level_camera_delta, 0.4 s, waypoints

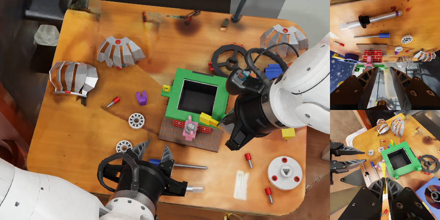R 109 774 295, -45 88 14, 55 15 82, 5. L -16 810 270, 19 55 81, -97 -1 24, 29. Camera 924, 0 92 39, 100 0 0

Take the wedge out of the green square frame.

R541566453510447510495 L500500500500500500501
